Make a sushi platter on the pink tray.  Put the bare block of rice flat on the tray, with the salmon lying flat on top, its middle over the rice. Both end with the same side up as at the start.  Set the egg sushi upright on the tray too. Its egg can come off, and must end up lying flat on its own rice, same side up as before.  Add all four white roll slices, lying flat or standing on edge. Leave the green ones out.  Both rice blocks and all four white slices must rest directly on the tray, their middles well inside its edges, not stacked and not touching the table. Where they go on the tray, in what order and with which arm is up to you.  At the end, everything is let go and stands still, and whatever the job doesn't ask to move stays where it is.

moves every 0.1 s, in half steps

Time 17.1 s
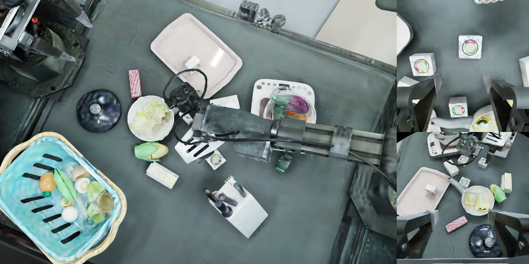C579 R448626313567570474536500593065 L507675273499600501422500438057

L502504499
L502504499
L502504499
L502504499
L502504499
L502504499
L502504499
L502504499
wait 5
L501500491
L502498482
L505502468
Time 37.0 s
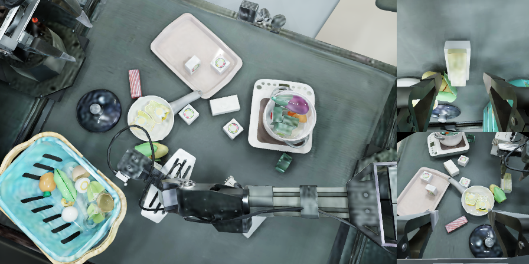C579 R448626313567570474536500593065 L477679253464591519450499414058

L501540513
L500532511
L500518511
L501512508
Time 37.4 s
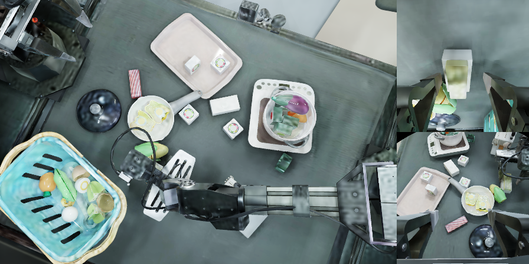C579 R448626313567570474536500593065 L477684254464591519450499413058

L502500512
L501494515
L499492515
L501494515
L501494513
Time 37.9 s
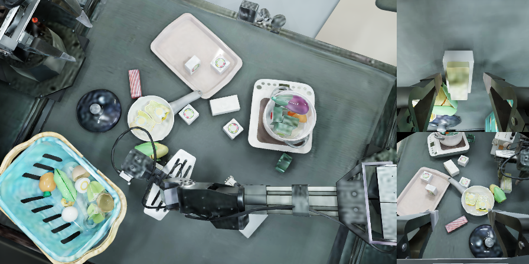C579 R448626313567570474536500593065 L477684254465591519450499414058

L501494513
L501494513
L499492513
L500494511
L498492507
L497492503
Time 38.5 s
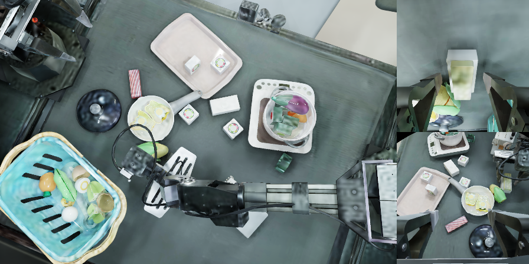C579 R448626313567570474536500593065 L477684255465592520449499414058

L497492503
L496492501
L496492501
L497492503
L497492503
L496492501
L496492501
L496492501
L496492501498500501460
L496492501499500503460
L496492501501502502460
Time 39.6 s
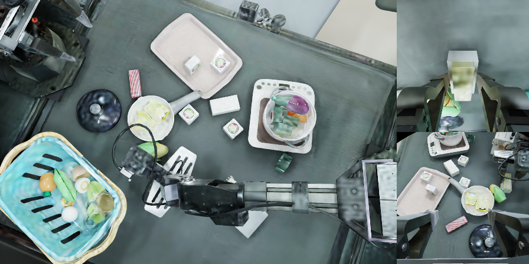C579 R448626313567570474536500593065 L478684255466592519449499414036

L496492501501500502465
L496492500501500502465
L496492500501500502465
L492488497
L489484494
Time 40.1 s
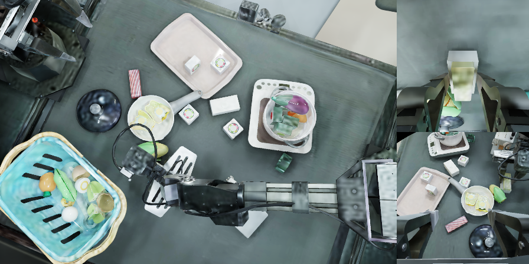C579 R448626313567570474536500593065 L478684256466592520449500414036

L490470495
L492458495
L492428497
L489398500
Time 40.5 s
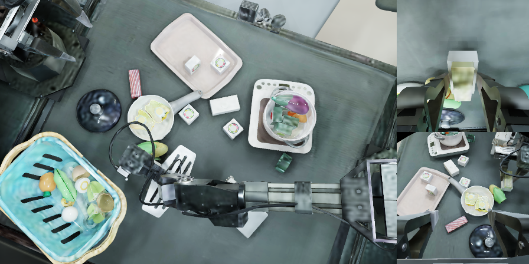C579 R448626313567570474536500593065 L478678256467592520449501414036

L492392512498502507490
L497402525500502506490
L502434551500506504490
L505458569500506504490
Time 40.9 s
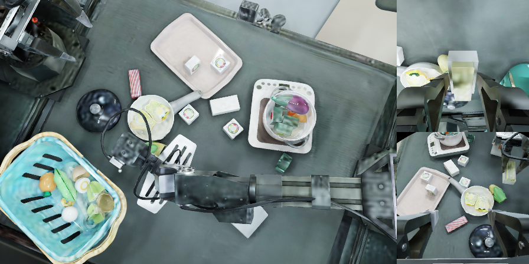C579 R448626313567570474536500593065 L478667259467592520448500414036

L510476593500508504490
L513480608500510504490
L518484626500512504490
L522484637500512504490
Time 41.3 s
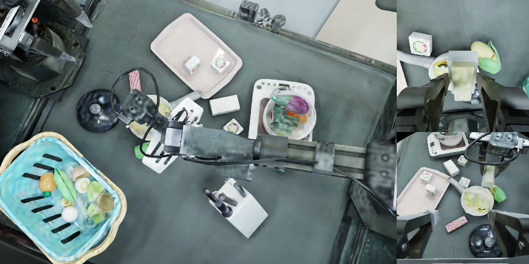C579 R448626313567570474536500593065 L482665280468592522443500418036

L522484643500512504490
L521486646501512504490
L519494645501512504490
L521502644501512502490
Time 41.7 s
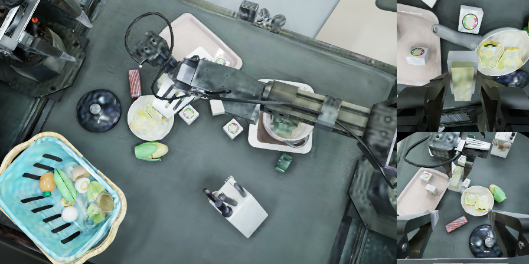C579 R448626313567570474536500593065 L486663307469592525438500422036

L521502644498512501490
L522502643498512501490
L520500631499512503490
L518498620501510502490
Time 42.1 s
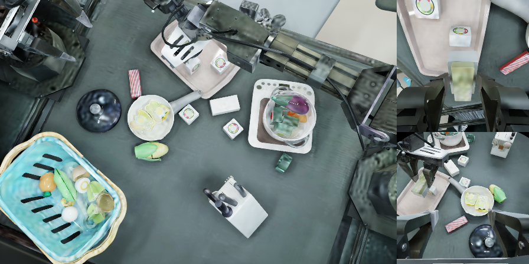C579 R448626313567570474536500593065 L491664332471592527432500426036

L512510598501508502490
L508522583501506502490
L504544561
L501554547499504503490
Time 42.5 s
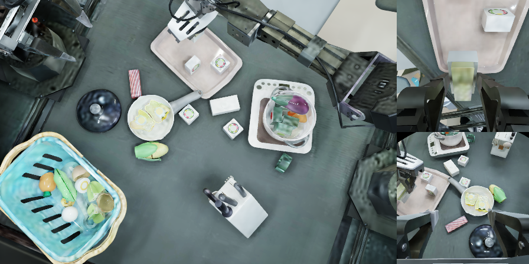C579 R448626313567570474536500593065 L494669346472592527429500429036

L497560527
L495556515
L493544505
L496540500
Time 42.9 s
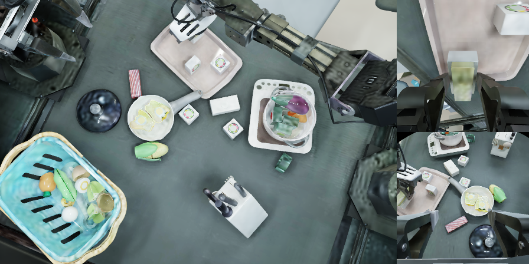C579 R448626313567570474536500593065 L494677349471592528429499430036

L498532494
L499520496
L498514494
L499510496
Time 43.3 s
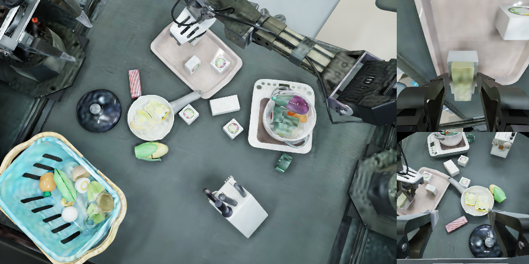C579 R448626313567570474536500593065 L493680349471591528429499430036

L498508494
L498508494
L498508494
L498508494
L499508496
L499508496
L499504498
L497502497
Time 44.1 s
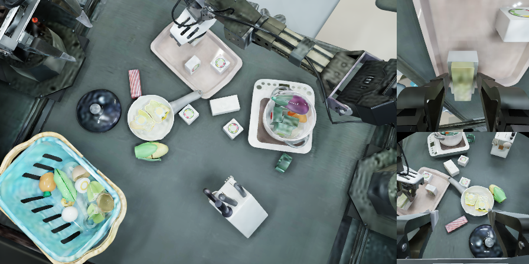C579 R448626313567570474536500593065 L493680349471592528429499430036

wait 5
L498506494
L500512494
L500510494
L496502495
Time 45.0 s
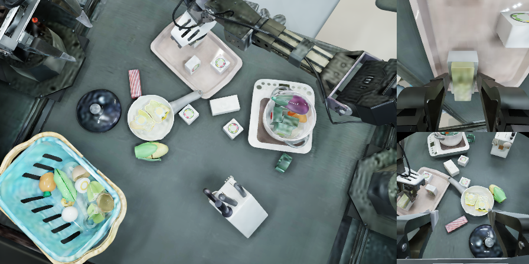C579 R448626313567570474536500593065 L494682349471592527429499430036

L497492499
L498488501
L497488503
L495488504
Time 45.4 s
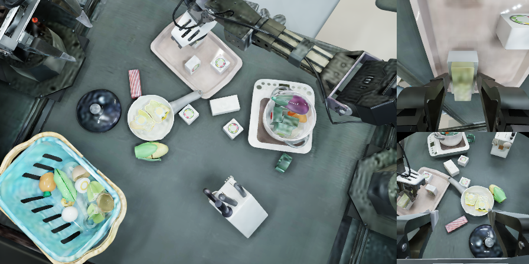C579 R448626313567570474536500593065 L494682348472592527429499430036

L495488504
L494488502
L495488504
L495488504
L495488504
L495488504
L495488504
L497490503
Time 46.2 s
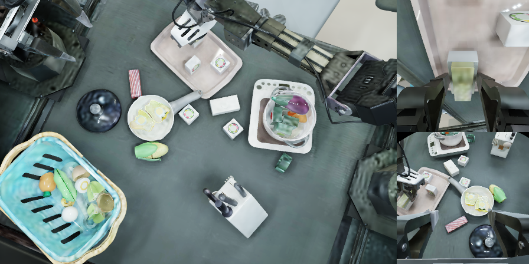C579 R448626313567570474536500593065 L494682348472592527429499430036

L497492503
L499494503
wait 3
L497508499
L497518499
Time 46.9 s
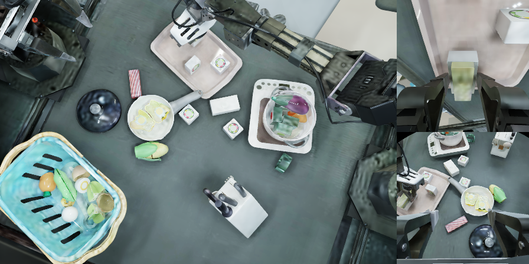C579 R448626313567570474536500593065 L493681349471592528429499430036

L500518500
L504522499
L505520496
L507522495
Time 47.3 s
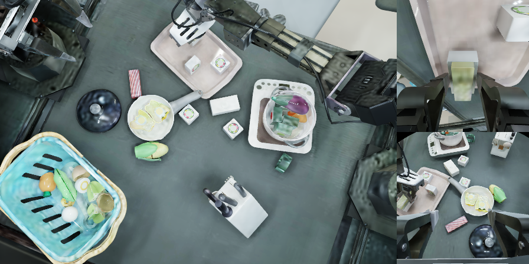C579 R448626313567570474536500593065 L493681349470591529429498430036

L505518496499500496514
L507518495499500496511
L504516494499500496509
L504514494
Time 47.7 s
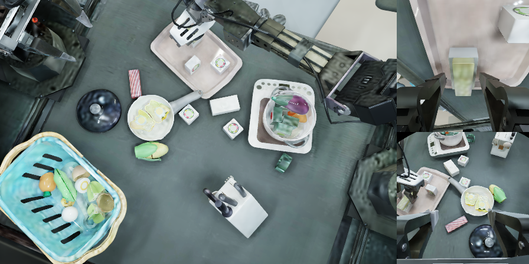C579 R448626313567570474536500593065 L493682350470591529429499430046

L504516494
L504514494
L504488494
L504462494
L503446492
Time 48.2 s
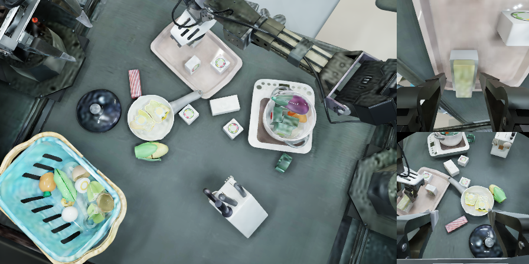C579 R448626313567570474536500593065 L494681349473592527429499430046

L503432492
L510434481505496507500
L518444469507494508500
L537450450507492508500
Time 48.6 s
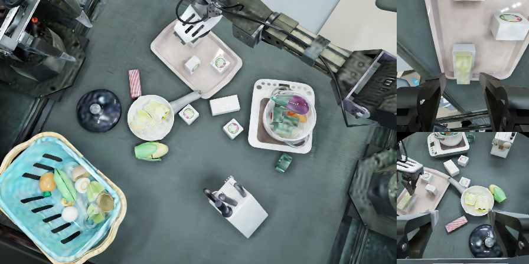C579 R448626313567570474536500593065 L496673347470591528430499429046

L547452437507492508500
R507504497501502502500 L559442418509488512500
R515508494 L569438405511486513500
R538522488502506506494 L581432388512484515500
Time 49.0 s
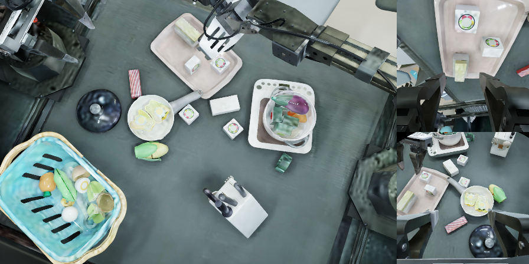C579 R449627312566570474537500593065 L506663335463588531434499425046

R555532481503510507494 L590432376512484515500
R581550476505512513500 L595434372510482515500
R596560466506516515500 L597438371508482516500
R617568458506520515500 L599440372508484516500
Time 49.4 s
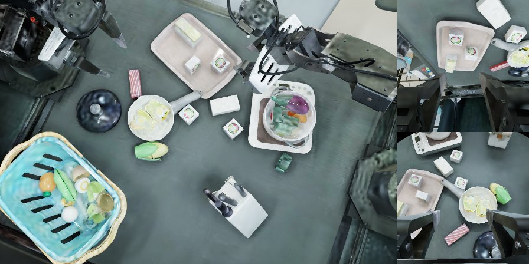C579 R464637307556578470548499588060 L525646312449579534444500417046

R630570453506522515500 L599446372508484516500
R638572452508522516500 L598448371506482515500
R640570451508524516500 L597452373505482513500
R639570449509524514500 L591460380502484512500
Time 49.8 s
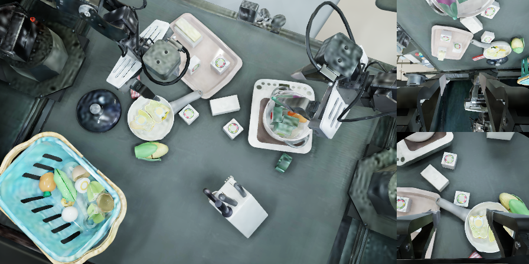C579 R485651299542585468560500580060 L541633294437570534452500412046

R639568449509524512500 L585466386502484510500
R629560451510522509500 L574476401500486506500
R616552451510522509500 L564484416500488504500
R593536458509520507500 L547494433496490501500
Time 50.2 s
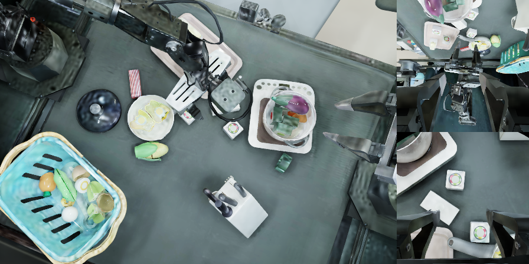C579 R510667291528591470571501571060 L557621274427560532460501408046

R576524465506518504500 L538502447496492500500
R552516474504512499500 L523510465495494498500
R535518480501508497500 L512518476493496494500
R521512488500504496500 L502526489493498492500
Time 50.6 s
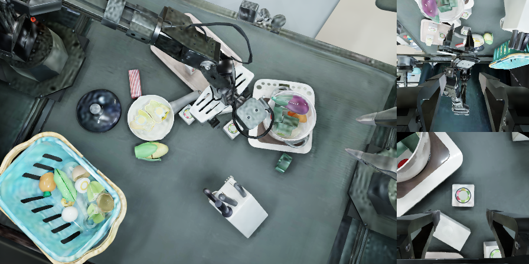C579 R518676288523593472575502566060 L562618268424557531463501407046

R512504491500504494500 L496530495493498492500
R507488491497502493500 L494528500493500492500
R505478490498502494500 L494530500492500490500
R501476491 L494528502493500492500
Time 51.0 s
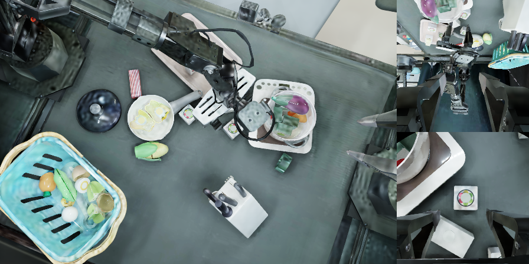C579 R519679288523593472575501566060 L562618268424557530463501407046

R502474493 L494530500493500492500
R503472492498502494500 L493528503493500492500
R503470492498502494500 L493530503492500490500
R503470492498502494500 L493530503492500490500
R503470492498502494500 L493530503492500490500
R503470492497502493500 L493528503493500492500
R503470492497502493500 L493528505493500492500
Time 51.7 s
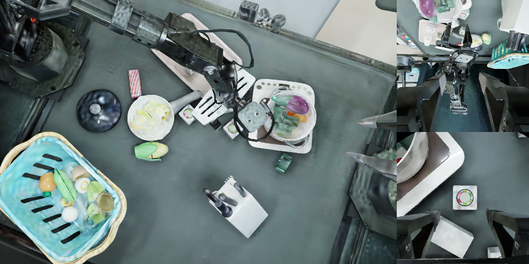C579 R519679288523593472575501566060 L562618267424557530464500407046

R502472493498500494500 L493528503493500492500
R502474495 L493530505492502490500
R500474496 L493530505492502490500
R500474496 L493530503493500492500
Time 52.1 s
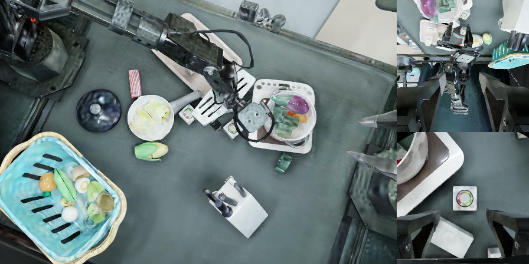C579 R519679288523593472576501565060 L562618268424557530463500407046

R502472495 L493528503493500492500
R500474496 L493530503492500490500
R502472495 L493528503493500492500
R502472495 L493530503493500492500
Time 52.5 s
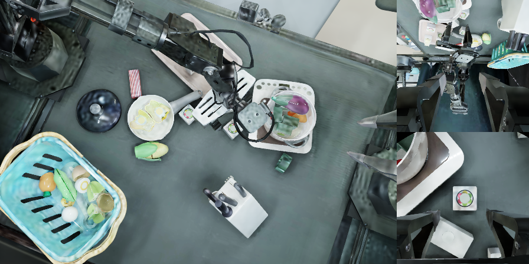C579 R519679288523593472576501565060 L562618267424557530464500407046

R502472495 L493528505495500491500
R502472495 L493528505494500489500
R502472495 L493528505495500491500
R503474497 L493528503493502492500
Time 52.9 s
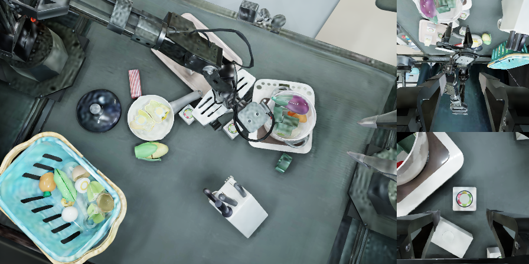C579 R519677288524593472576501566060 L562618268424557530463500407046

R500482496 L493528503493502492500
R501490497 L491528504493500492500
R499496498 L490528502493498492500
L493528503493500492500
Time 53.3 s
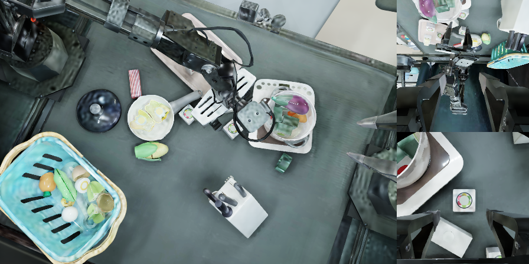C579 R519676287525593471576500565060 L562618267423557530464500407046

L494528507493502492500
L494528507493502492500
R503500492 L493528505492502490500
R510504486 L493528505495502491500
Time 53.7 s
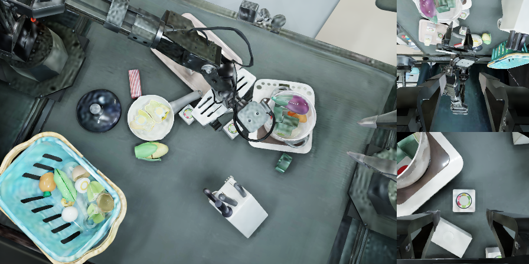C579 R520675287525592471575500566060 L562618268424557530463500407046

R515520477 L493530505492500490500
R518540474 L493528503493500492500
R511560483 L493528503493500492500
R506562493 L493528505493500492500
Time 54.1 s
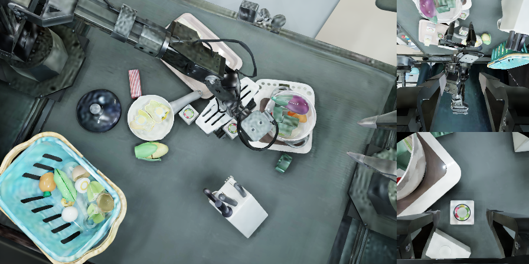C579 R522679283526592471575500566060 L562618267424557530464500407046

R504554500 L493528505493502492500
R499550503 L493528505493502492500
R495542504 L493528505494500489500
R493536505 L493528503493500492500
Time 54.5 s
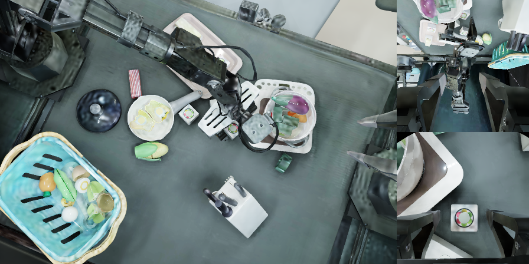C579 R523683282527592470575499566060 L562618268424557530463500407046

R491528504 L493528503493500492500
R491528505 L493528503493500492500
R491526505 L493528503495500491500
R491526504 L493528503494500489500
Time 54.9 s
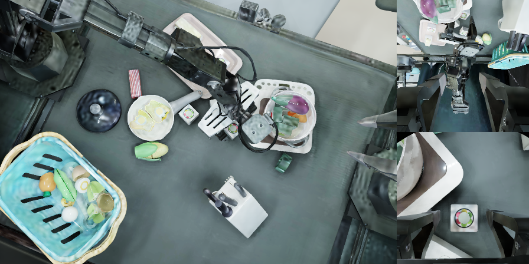C579 R523684282527592470575499566060 L562618268424557530463501407046

R491526504 L493528503493500492500
R491526505 L492528501493500492500
R491526504 L493528503493500492500
R495518504 L491528505493500492500
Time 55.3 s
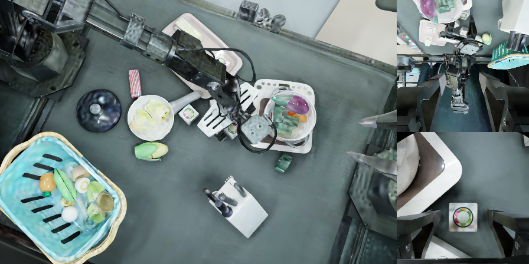C579 R523686283526592471575500566060 L562618267424557530464501407046

R496510501 L491528504493500492500
R496504501 L493528505493502492500
R498504501 L493528505493502492500
R498504501 L493528505493502492500
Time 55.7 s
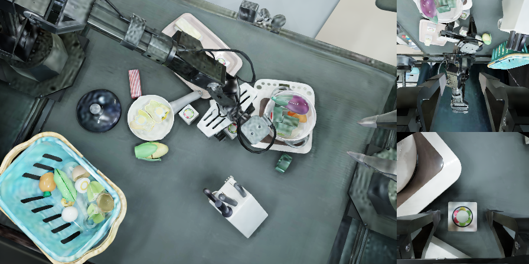C579 R522686283525592471575500566060 L562618268424557530464501407046

R498504501 L493528503493500492500
R498504501 L493528503493500492500
R498504501 L493528503493500492500
L493528503493500492500
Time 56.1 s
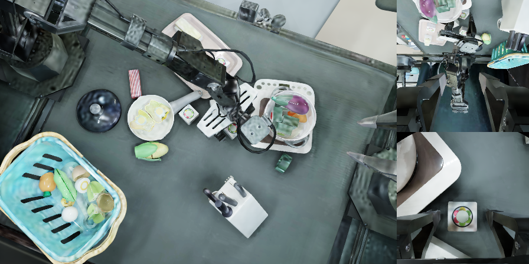C579 R522686283525592471575500566060 L562618267424557530464500407046

L493530503492500490500
L493530505492502490500
L493528505493502492500
L493528505493500492500
